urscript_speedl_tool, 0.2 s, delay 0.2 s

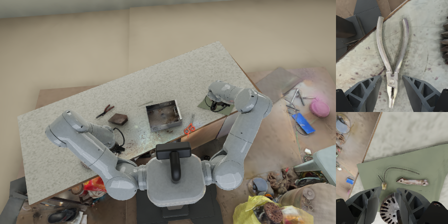R 314 1156 671, 27 94 22, -79 8 61, 26. L -346 1214 368, 0 100 -1, -98 0 22, 31. Camera 1235, -2 88 47, 100 2 0

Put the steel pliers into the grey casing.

speedl(in_tool([0.000, 0.000, 0.000, 0.00, 0.00, 0.00]), a=5) # right
rq_move(171) # right
speedl(in_tool([-0.006, 0.000, -0.003, 0.00, 0.00, 0.00]), a=5) # left
rq_move(255) # left
